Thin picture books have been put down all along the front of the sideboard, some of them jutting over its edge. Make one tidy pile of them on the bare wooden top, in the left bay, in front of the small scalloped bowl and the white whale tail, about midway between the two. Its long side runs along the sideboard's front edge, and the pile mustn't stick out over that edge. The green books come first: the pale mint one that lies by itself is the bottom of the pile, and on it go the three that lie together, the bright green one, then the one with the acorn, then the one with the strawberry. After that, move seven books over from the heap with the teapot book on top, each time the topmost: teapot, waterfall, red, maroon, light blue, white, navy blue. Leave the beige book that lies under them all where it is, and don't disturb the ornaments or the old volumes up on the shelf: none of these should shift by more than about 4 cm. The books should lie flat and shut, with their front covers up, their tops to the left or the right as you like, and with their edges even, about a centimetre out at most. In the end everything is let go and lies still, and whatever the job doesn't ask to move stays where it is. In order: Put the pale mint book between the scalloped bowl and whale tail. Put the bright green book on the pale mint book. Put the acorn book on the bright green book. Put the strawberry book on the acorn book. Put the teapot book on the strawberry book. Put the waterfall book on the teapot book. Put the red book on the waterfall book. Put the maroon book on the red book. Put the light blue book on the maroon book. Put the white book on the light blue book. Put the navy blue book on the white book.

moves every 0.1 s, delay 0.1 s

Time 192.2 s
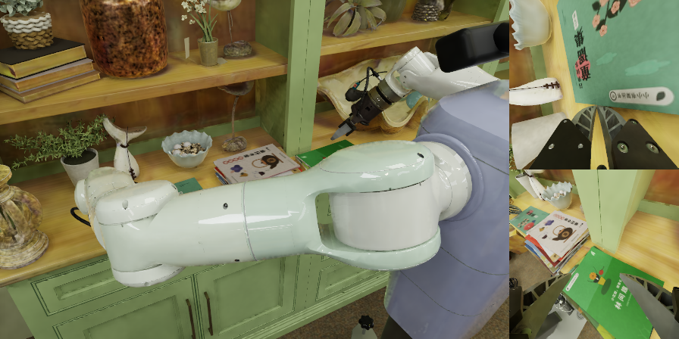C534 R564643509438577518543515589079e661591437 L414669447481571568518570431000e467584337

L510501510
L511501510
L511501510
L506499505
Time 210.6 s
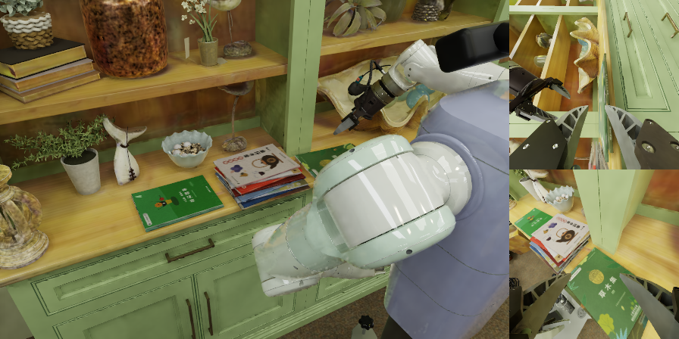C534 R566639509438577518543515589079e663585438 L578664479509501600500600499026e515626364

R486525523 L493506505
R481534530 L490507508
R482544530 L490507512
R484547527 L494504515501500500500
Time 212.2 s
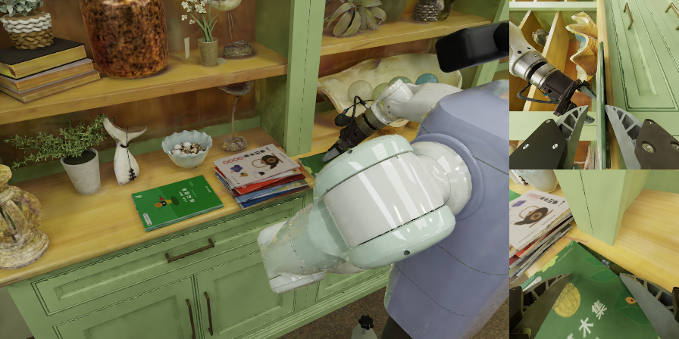C534 R561667516438576518544514589079e652593441 L575667487509500600500600500026e518626366

R500486498 L500502500500500500474
R500472501 L500503500500500501474
R501443495 L500500500500500501487
R504424487 L501496500
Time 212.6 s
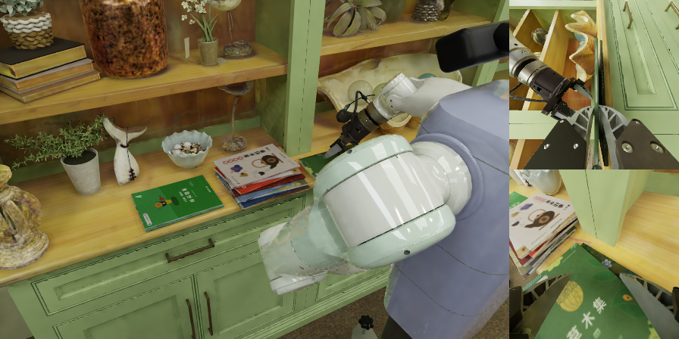C534 R562660514439577517544515589079e655590440 L574667487508500600500600500005e518626366

R506437481 L501492500
R507460479 L501490500
R506485483 L501491500
R502493493e508489497 L501494500
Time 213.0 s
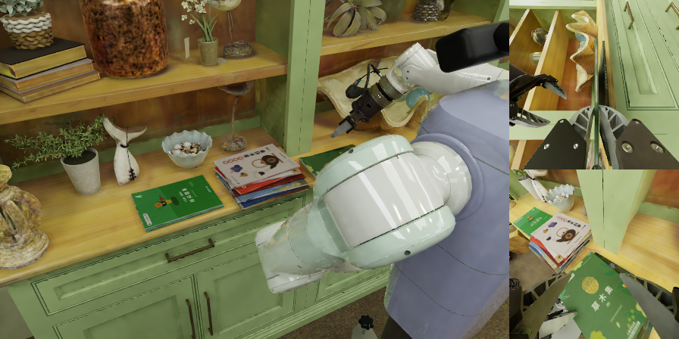C534 R564639507438577518544515589079e664584438 L574665486508501600500600499005e517626366

R500499498e503491500 L501496500
L501497500
L501497500
L501497501
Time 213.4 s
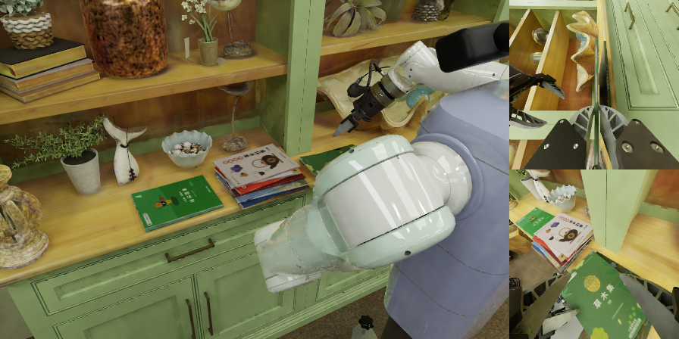C534 R564639506438577517543515589079e666581437 L574665486508501600500600499005e516626366

L501497501
L501498501
hold
hold
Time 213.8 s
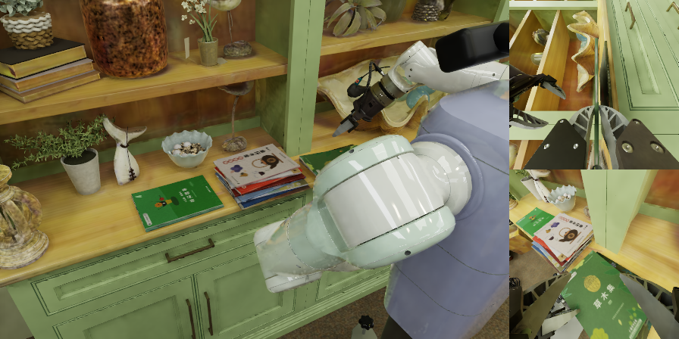C534 R564639506438577517543515589079e665581437 L574664486509500600500600500005e516626366

hold
L499492499
L497484499
L488472496
L480467493
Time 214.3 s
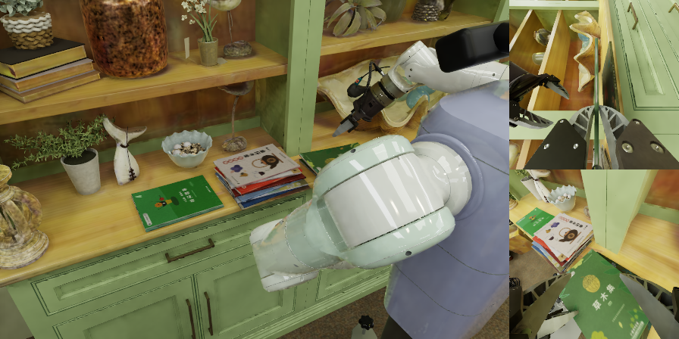C534 R564639506438577518543515589079e665581437 L574660486509501600500600499005e512624366

L461471487
L446478483501499500497
L432489479
L429492477500497501497
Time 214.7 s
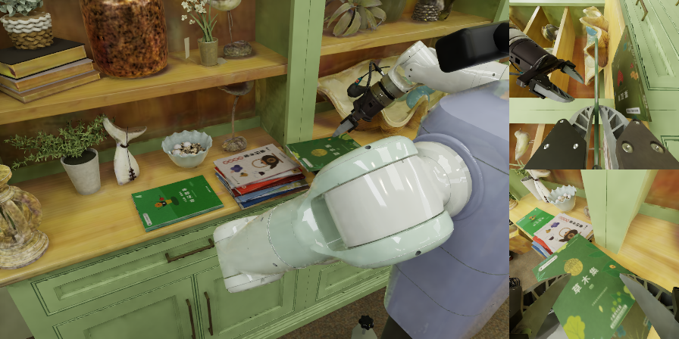C534 R564639506438577518543515589079e665581437 L559650480509500600501600500005e497618360

L427496475500497501497
L429497474
L428499473499497501497
L427499473499496501497
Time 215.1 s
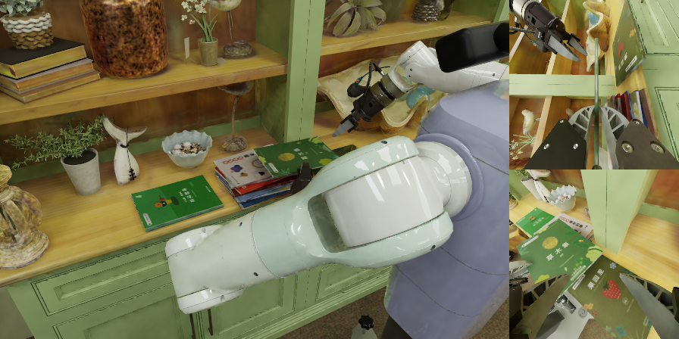C534 R564639506438577518543515589079e665581437 L533648470507500600501600500005e482610344

L428499473500496501497
L428501472500496501497
L429503471500496501497
L428505470499496501497
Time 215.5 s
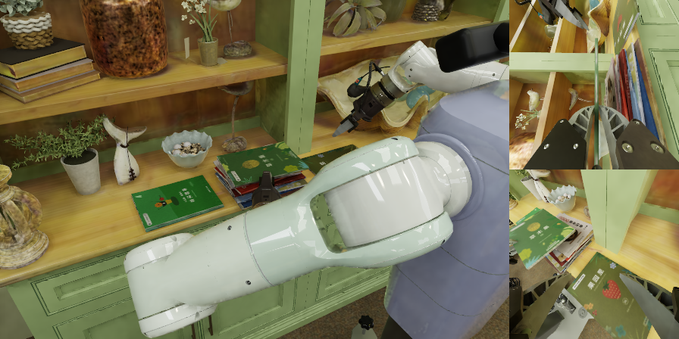C534 R564639506438577518543515589079e665581437 L507647460504499600501600501005e474601330

L428508470499496501497
L428508470500496502497
L429512470500496502497
L430515469499496501497
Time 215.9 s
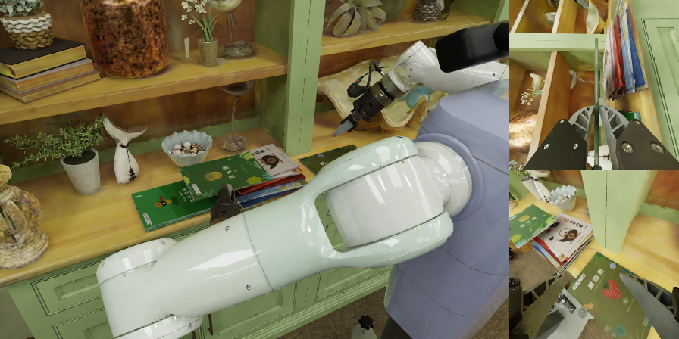C534 R564638506438577518543515589079e665581437 L481650448501499600501600501005e471593320

L436522471499496501497
L441526473499496501497
L462531482499497501497
L481532491
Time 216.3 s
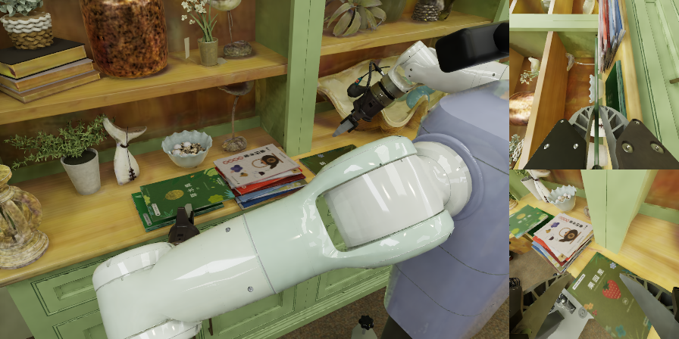C534 R564638506438577518543515589079e665581437 L460657438498499600500600501005e471593317

L496524498
L499516499
L500508500
L500506500
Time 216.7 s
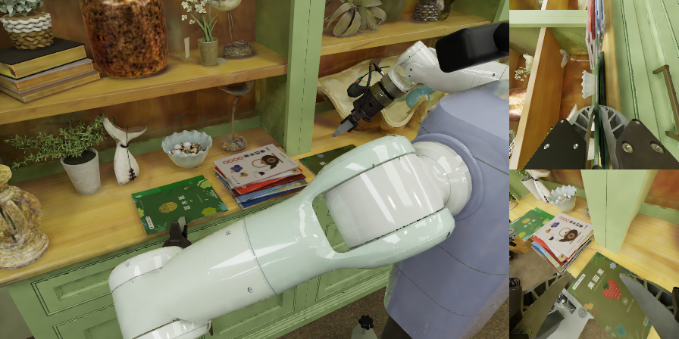C534 R564638506438577518543515589079e665581437 L455666436496500600499600500005e473599322

L500506499
L500506499
L506504491495499499515
L512503483490499499515
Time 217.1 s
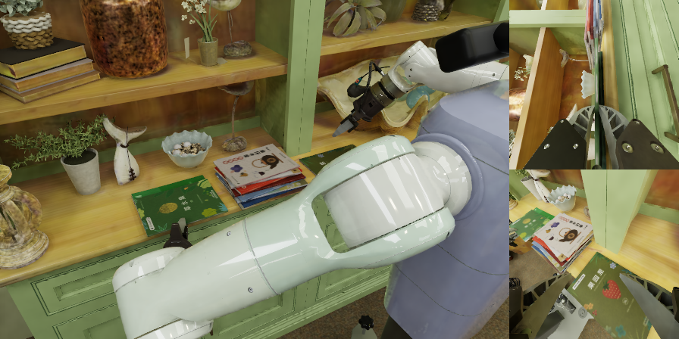C534 R564638506438577518543515589079e665581437 L455667436496500600500600500006e473598321

L515500480485500499511
L512497483483500500500
L506494491486500500500
L500496495490500500500
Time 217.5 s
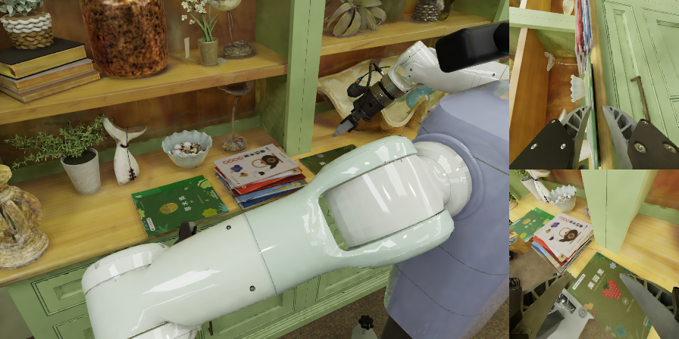C534 R564638506438577518543515589079e665581437 L462668431497521598501598479018e471588313

L494497505495499500482
L491498513499499500482
L489498518500500500493
L489500520
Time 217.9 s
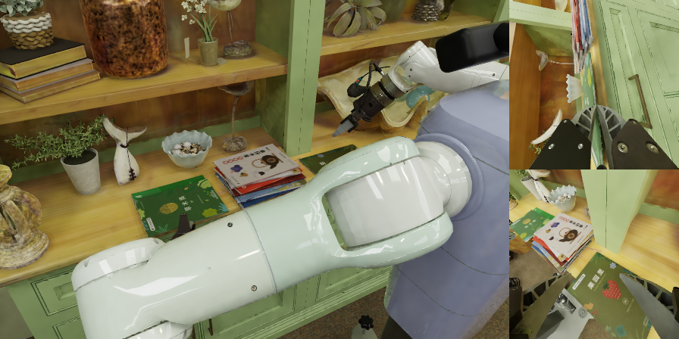C534 R564638506438577518543515589079e665581437 L460667433497527596501596473000e470585312

L488500520
L490500519
L492500514
L494500509
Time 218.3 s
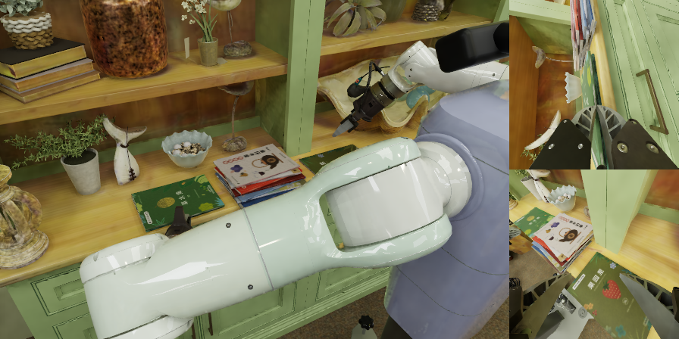C534 R564638506438577518543515589079e665581437 L456667439497527596500596473000e470587316

L498500501
L501500495
L507495483506499500526
L511490472512499500526
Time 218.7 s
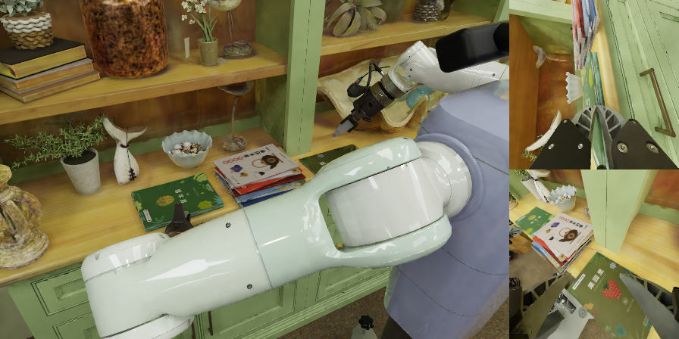C534 R564638506438577518543515589079e665581437 L456665441497524597500597476004e470588316

L512496471510500500519
L509497478507500500500
L504498489503500500500
L501502495
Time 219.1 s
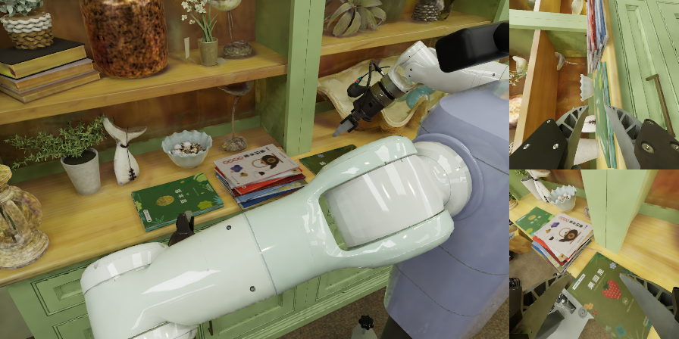C534 R564638506438577518543515589079e665581437 L460661433497511599500599489026e471588313

L499502498
L499502498
L499502498
L499502498
L500502499
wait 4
L508500500
L517501501
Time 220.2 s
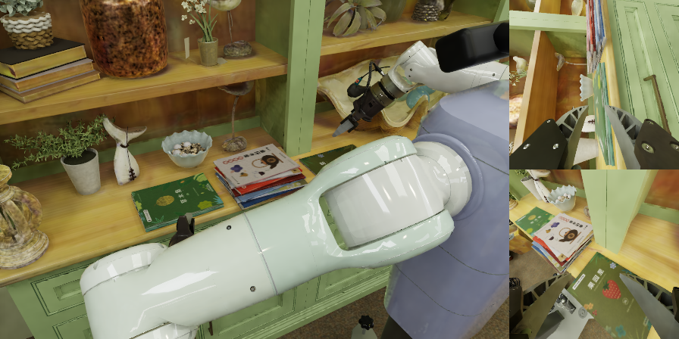C534 R564638506438577518543515589079e665581437 L461662432496511599500599489026e471588313

L538501505
L552501509501501499500
L569501515502503498500
L573502518502503498500
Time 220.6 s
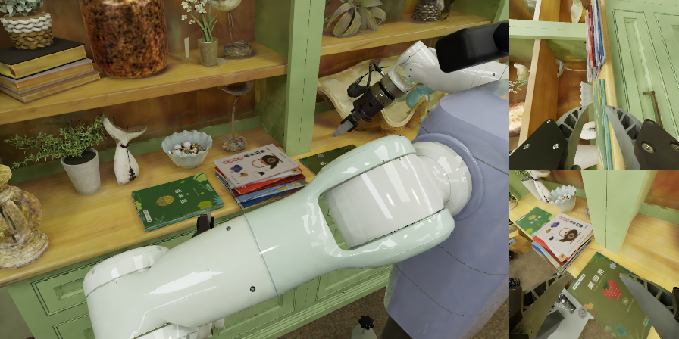C534 R564638506438577518543515589079e665581437 L475662434496510599499599489026e471590314

L577501521502504498500
L577501523502504498500
L575500526503504498500
L576500527503505498500
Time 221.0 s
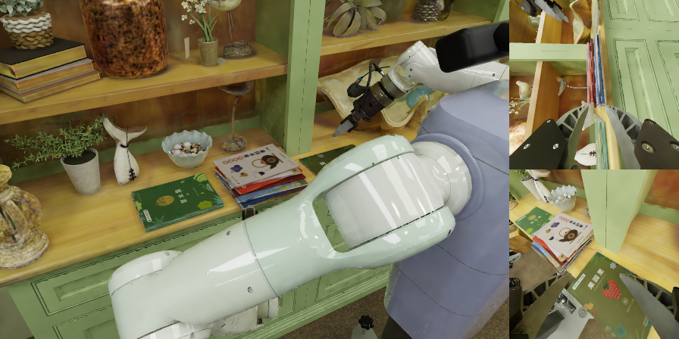C534 R564638506438577518543515589079e665581437 L502663442499508600499600492026e474600321

L575500528503505498500
L574500529503504499500
L573500530503504499500
L574500530503504498500
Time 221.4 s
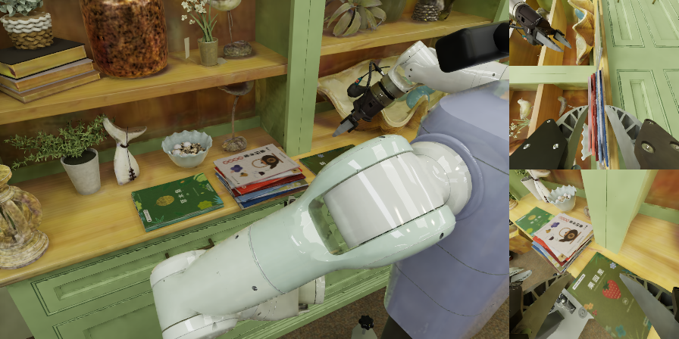C534 R564638506438577518543515589079e665581437 L529664453504505600499600495026e482613334

L572500531502504499500
L573500532502504499500
L572498533503503499500
L572498533503503499500
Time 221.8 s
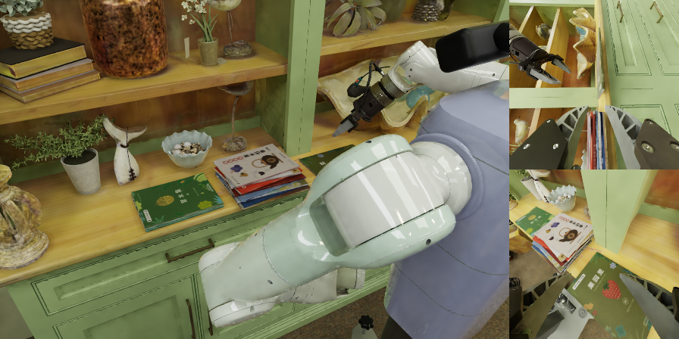C534 R564638506438577518543515589079e665581437 L556665465508502600499600498026e496623349

L567498530502503499500
L560497528
L543497520
L531497514
